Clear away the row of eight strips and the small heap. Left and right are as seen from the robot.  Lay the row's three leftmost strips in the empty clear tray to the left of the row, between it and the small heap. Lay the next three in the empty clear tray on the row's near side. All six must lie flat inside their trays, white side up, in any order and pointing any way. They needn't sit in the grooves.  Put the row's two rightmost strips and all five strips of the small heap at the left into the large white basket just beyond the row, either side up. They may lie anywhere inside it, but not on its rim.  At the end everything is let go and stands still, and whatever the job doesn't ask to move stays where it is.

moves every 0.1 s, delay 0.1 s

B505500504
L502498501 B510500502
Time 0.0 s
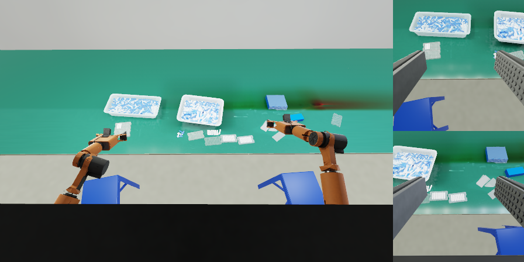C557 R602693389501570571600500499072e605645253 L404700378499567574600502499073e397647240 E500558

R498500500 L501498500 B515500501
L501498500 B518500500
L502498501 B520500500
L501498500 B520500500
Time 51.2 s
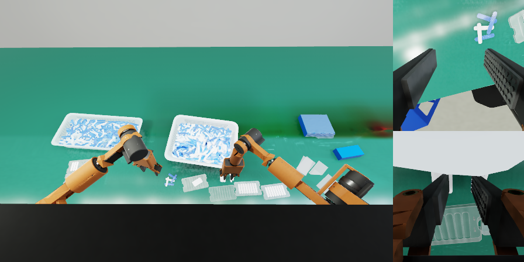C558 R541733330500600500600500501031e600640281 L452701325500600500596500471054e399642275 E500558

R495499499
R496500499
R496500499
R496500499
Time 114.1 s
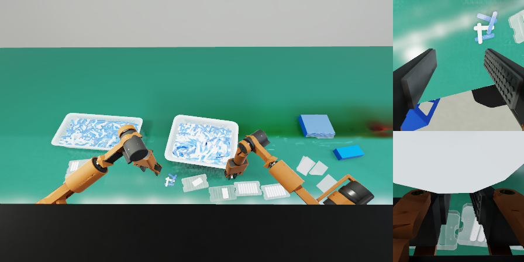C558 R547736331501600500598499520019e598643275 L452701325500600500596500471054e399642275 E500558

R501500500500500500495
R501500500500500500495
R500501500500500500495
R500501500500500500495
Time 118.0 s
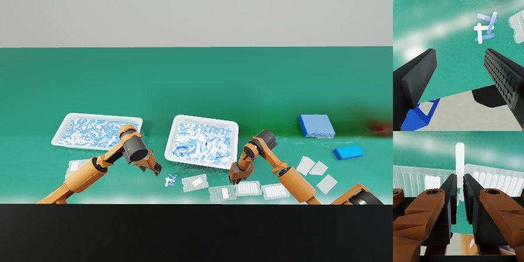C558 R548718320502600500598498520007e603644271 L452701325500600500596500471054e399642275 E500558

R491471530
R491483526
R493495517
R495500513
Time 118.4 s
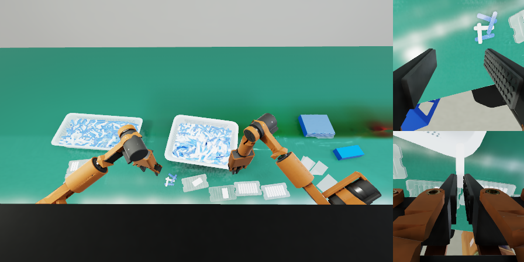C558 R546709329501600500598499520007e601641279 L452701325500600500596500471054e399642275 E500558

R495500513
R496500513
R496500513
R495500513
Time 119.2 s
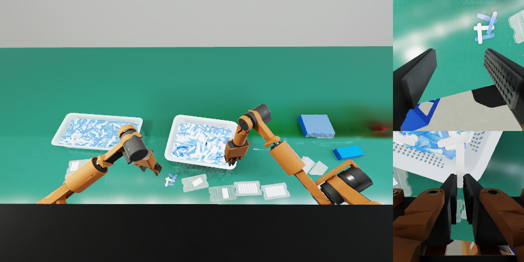C558 R542709340502600500598499520007e595637286 L452701325500600500596500471054e399642275 E500558

R495500513
R495500513
R496500513500500501500
R495499513
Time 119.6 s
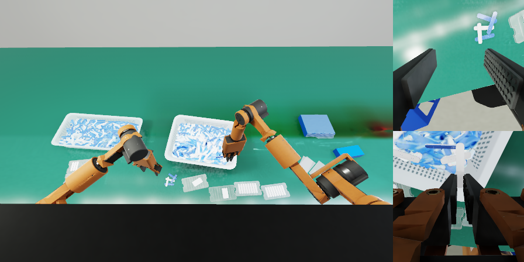C558 R541709345501600500598499520007e592635290 L452701325500600500596500471054e399642275 E500558

R496500511
R496501511
R496503512
R496503512
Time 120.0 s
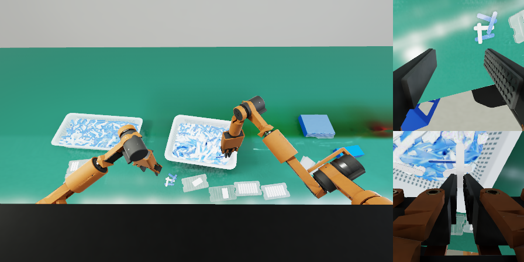C558 R539710350501600500598499520007e590632293 L452701325500600500596500471054e399642275 E500558

R496502511
R496502509e491497503
R497502508e492497502
R497503508
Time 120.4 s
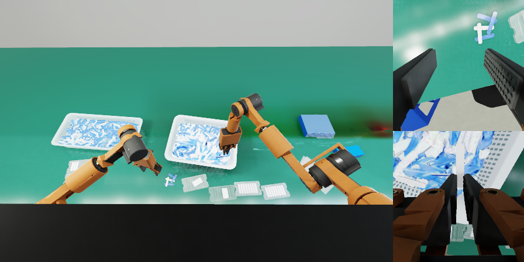C558 R537711355501600500598499520007e586630296 L452701325500600500596500471054e399642275 E500558

R497502507
R498503504
R499505501
R500505500
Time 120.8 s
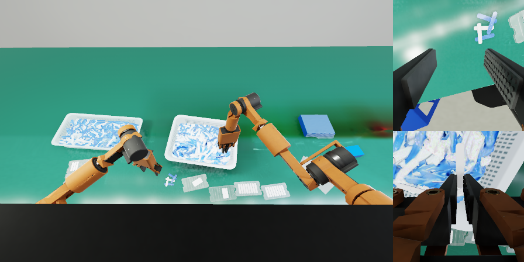C558 R536713357500600500598500519007e584629297 L452701325500600500596500471054e399642275 E500558

R500505500
R500504500
R500504500
R500505500
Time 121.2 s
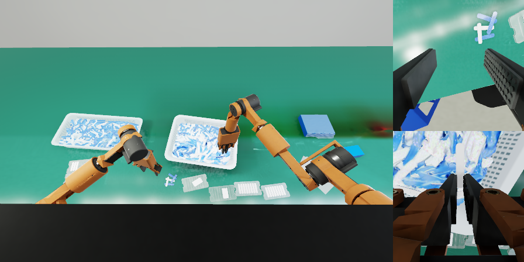C558 R536715357500600500598500519007e584629297 L452701325500600500596500471054e399642275 E500558

R500505500
R499504500
R500504500
R500504500
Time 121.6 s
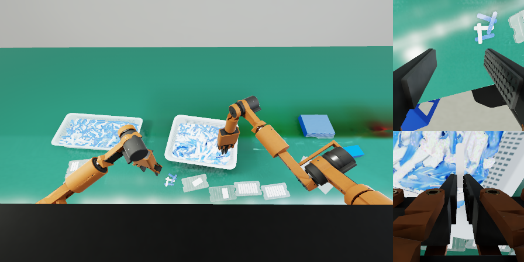C558 R536717357500600500598500519007e583629297 L452701325500600500596500471054e399642275 E500558

R500504501
R500504500
R500503500
hold
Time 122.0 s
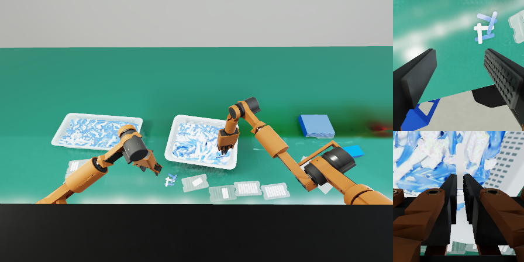C558 R536718357500600500598500519007e583629297 L452701325500600500596500471054e399642275 E500558

hold
hold
hold
R500500500500500501514 L502504500500505500500
R500500500500500501513 L503508500500509500500
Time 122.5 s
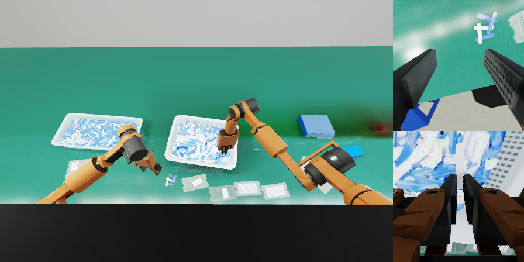C558 R536719357500600500598500520009e583629297 L452701325500600500595500470054e398642275 E500558

R500498500500500500512 L504511500500511500500
R499495500500500500505 L505512501500513500500
R500495500 L504508501500510501500e505501499
R501492500 L503506500500507501500e508503496
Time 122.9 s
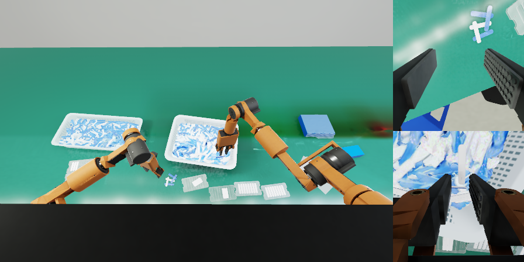C558 R536718357500600500598500520021e583629296 L454706326500600501589500454054e397641276 E500558

R501487500 L504506500500506500500
R502486500 L503506500500507500500
R502486500 L503506500500507500500
R502487500 L503506500500506500500e506502496
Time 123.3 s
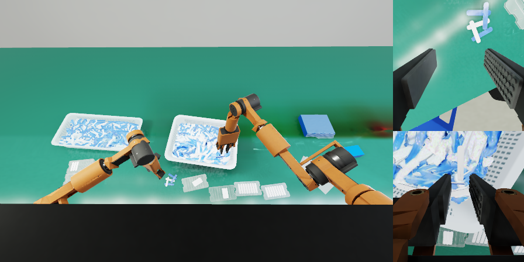C558 R536712357500600500598500520021e585629297 L456709325500600500583500444054e399642276 E500558

R506492498 L502505500500506500500e508504494
R511496496 L502504500499505500500
R513498495 L502504500500505500500
R513498495 L503504500500505500500
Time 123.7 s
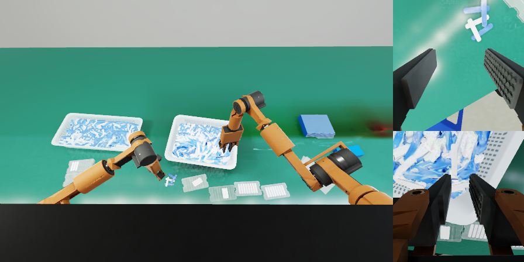C558 R540709356500600500598500520021e588630296 L456711325500600500577500437054e401642275 E500558

R514497495 L502504500500504500500e506502495
R514497495 L502504501500504500500e506503493
R513497495 L502505500500505500500
R509498497 L501503500500503500500
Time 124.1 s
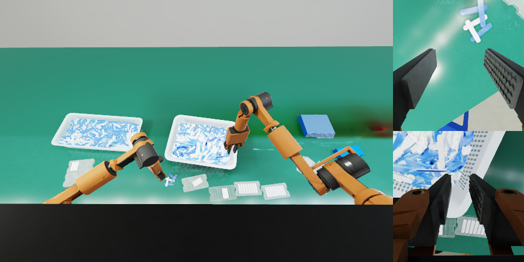C558 R546708354500600500598500520021e593632294 L457713325500600500573500431054e402643274 E500558

R509499497 L501502500500503500500
R512499496 L502503500500504500500
R514499495 L502504500500504500500e506503494
R513499495 L502504500500505500500e507503493
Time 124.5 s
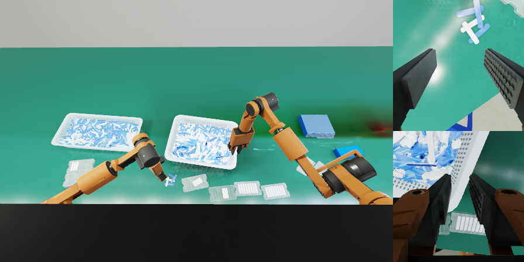C558 R550708352500600500598500520021e598633292 L457714326499600501569501427054e402643274 E500558

R513499495 L503504499500504499500
R513499495 L502504500500504500500
R514499495 L501504500500505500500
R512499496 L501503500500504500500
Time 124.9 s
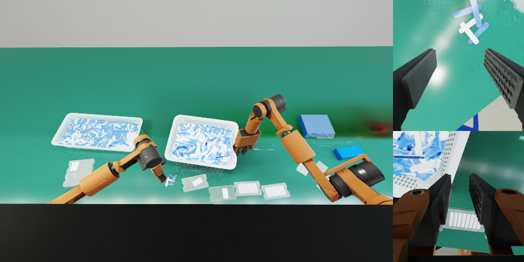C558 R555707351500600500598500520021e602634290 L459716325500600500564500423054e403643273 E500558

R511499496 L501504500500503500505e507502496
R512498495 L502504500500504500505e508503494
R514499495 L502504500500504500500
R514499495 L502504500500505500500
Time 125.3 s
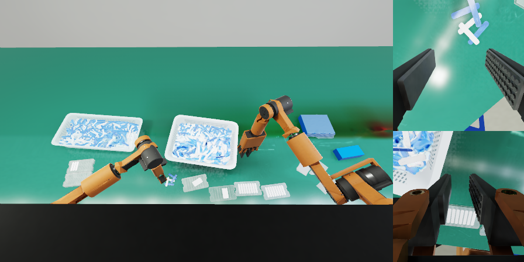C558 R560707349500600500598500520021e606635288 L459717325500600500559500419057e404644272 E500558

R514498495 L502504500500505500500
R514499495 L502504501500504500500
R513499495 L502504501500504500500e506501497
R511499496 L502503500500504500500e507502495
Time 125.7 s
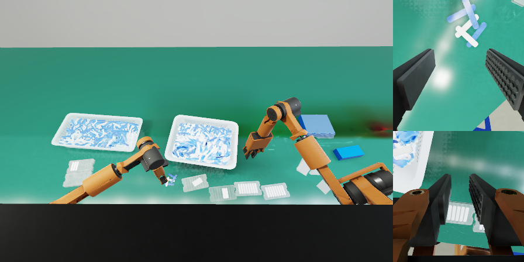C558 R566706347500600500598500520021e611636286 L460719326500600500553500415057e405644273 E500558

R506499498 L504506499500508500500
Re499502496 L504510500500512500500
Re498502496 L504510500500510500500
L504509501500509500500
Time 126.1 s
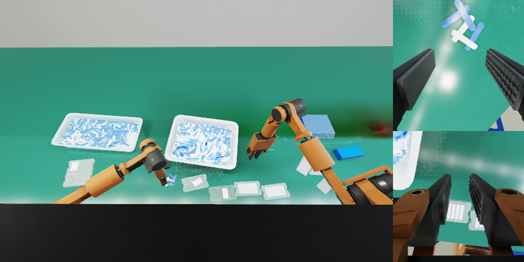C558 R569706346500600500598500520021e612636284 L462723325500600500541500409057e406644273 E500558

L504508501500509500500e507501497
L503507500500508500500e509502495
L503507499500507500500
L502504500500505500500
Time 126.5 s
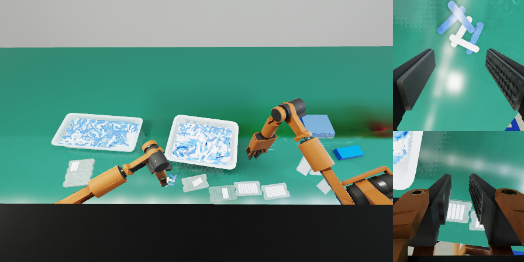C558 R568706346500600500598500520021e612637284 L463726326500600500529500404057e407644273 E500558

L502503501500505500505
L502505501500506500505e507501497
L502505500500505500500e508502494
L502504499500504500500
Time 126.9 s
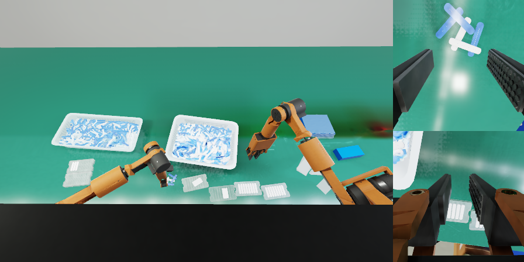C558 R568706346500600500598500520021e612637284 L464728326500600500520500402060e408644273 E500558

L501504500500505500500
L502504501500505500500
L502503501500504500500
L500503500500506500500e505501496
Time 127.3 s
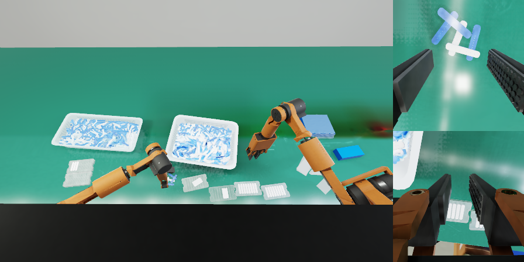C558 R568706346500600500598500520021e612637284 L465730326500600500513500401060e409644272 E500558

L500503500500509500500e505502495
L501504499500509500500
L501503500500507500500
L500503500500507500500
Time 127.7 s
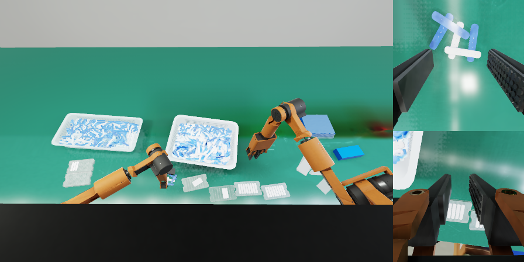C558 R568706346500600500598500520021e612637284 L465731326500600500501500400060e410644272 E500558

L500504500500509500500
L500504500500510500500e503501498
L499503500500508500500e505502495
L500502499
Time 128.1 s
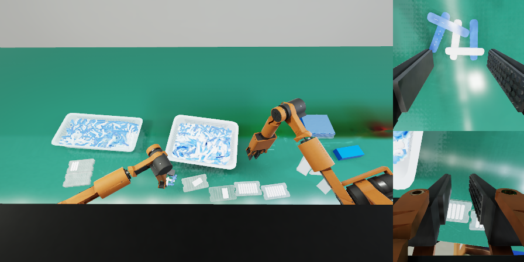C558 R568706346500600500598500520021e612637284 L464733326500600500486500401060e410644272 E500558

hold
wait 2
L500501499
L501502498
L502503498
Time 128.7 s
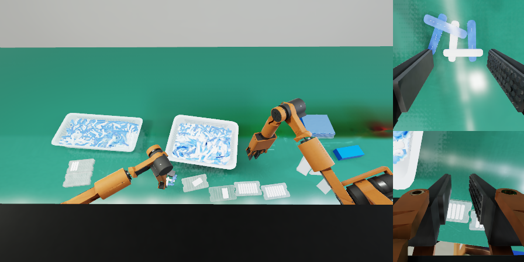C558 R568706346500600500598500520021e612637284 L464734326500600500486500401060e410644271 E500558

L502503498
L501503498e506502494
L500502500e506502494
L501502500
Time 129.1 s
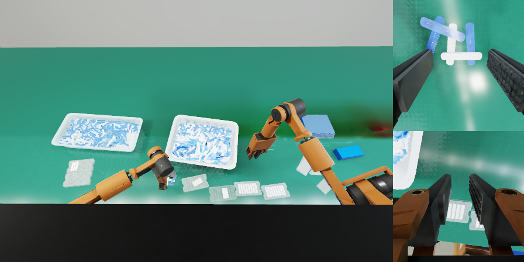C558 R568706346500600500598500520021e612637284 L465735325500600500486500401060e411645270 E500558

L500503500
L500503500
L500503499
L500502500
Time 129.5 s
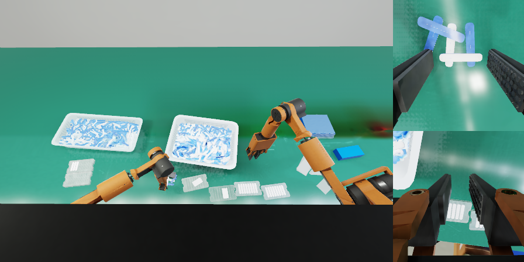C558 R568706346500600500598500520021e612637284 L465736325500600500486500401060e412645270 E500558

L500502500
L500503500
L501503500
L501502500
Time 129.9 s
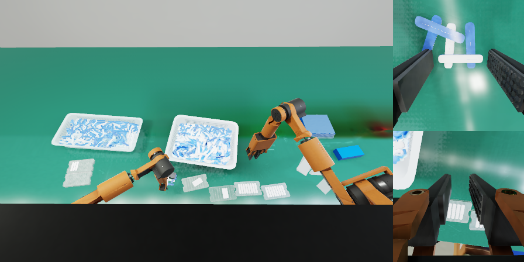C558 R568706346500600500598500520021e612637284 L465738325500600500486500401061e412645270 E500558

L500500500
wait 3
L500498500500500500495
L500496500500500500495
L500497500500500500495
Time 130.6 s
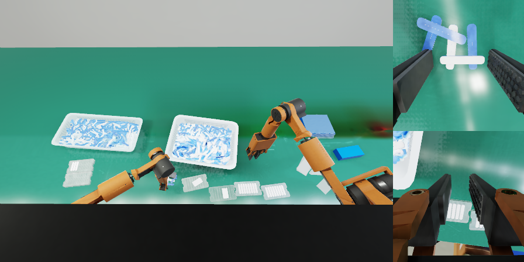C558 R568706346500600500598500520021e612637284 L465737325500600500486500401058e413645270 E500558

L500499500500500500492
L500500500500500500492
L500500500500500500492
L500500500500500500492
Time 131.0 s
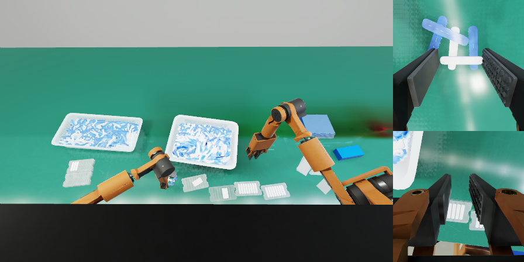C558 R568706346500600500598500520021e612637284 L466736326500600501486501401049e413645270 E500558

L500500499500500500492
L500500500500500500492
L500500499500500500492
L500500499500500500495
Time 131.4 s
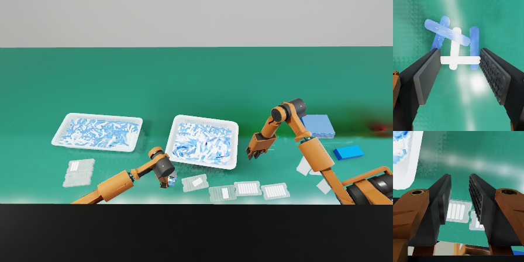C558 R568706346500600500598500520021e612637284 L466736326501600501486501401044e413645270 E500558

L500500499500500500495
L500500499500500500506
hold
hold
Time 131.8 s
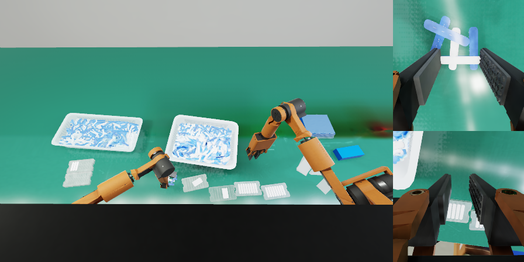C558 R568706346500600500598500520021e612637284 L466736326501600501486501401044e413645269 E500558

hold
L500491500500497500500
L500481500500494499500
L500471500501491499500
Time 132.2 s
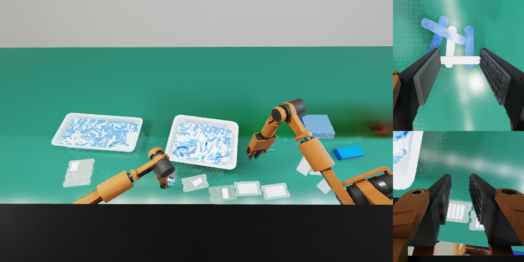C558 R568706346500600500598500520021e612637284 L466734325500600500488500401044e413645269 E500558

L500464500501488499500
L502459503501486498500
L503457507501485498500
L504474510501490499500
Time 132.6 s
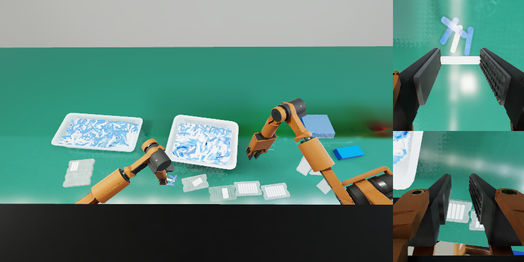C558 R568706346500600500598500520021e612637284 L466718326502600502508502400044e413646267 E500558

L505492512501495500500e502495513
L505496514501496500500e499494516
L505496514501497499500
L506496513500497499500
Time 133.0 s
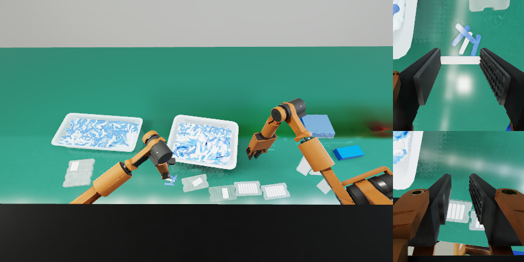C558 R568706346500600500598500520021e612637284 L467713331502600503517503402044e416644272 E500558

L506496513500496500500
L506496513501496500500
L505497513501497499500e499494514
L505498513500497499500e497493516
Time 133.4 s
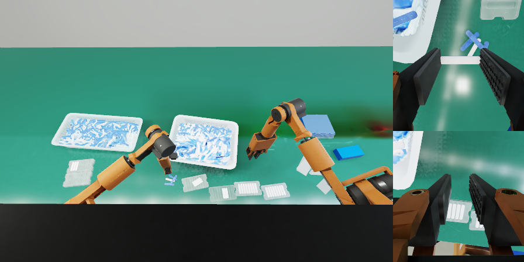C558 R568706346500600500598500520021e612637284 L471712336503600504523503403044e418642276 E500558

L505499514500497500500
L506499514
L506499514501498500500
L506499514501497499500
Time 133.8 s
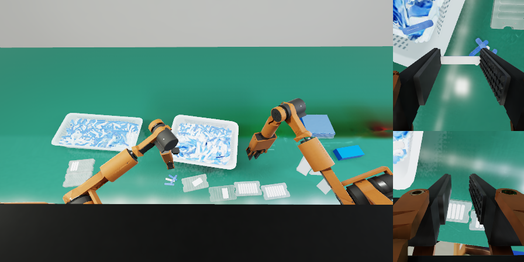C558 R568706346500600500598500520021e612637284 L472712341503600503526503403044e419639281 E500558

L506499513501497499500e498492515
L504499509e495492514
L503499510500498500500
L505499512500497500500
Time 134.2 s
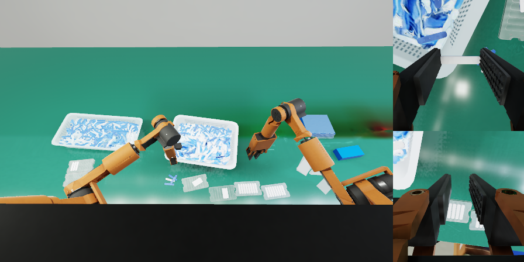C558 R568706346500600500598500520021e612637284 L474712346503600504530503405044e420637286 E500558

L506498514501497500500
L506498514501497499500e501490515
L505499513500497499500e499489516
L505499514500497500500
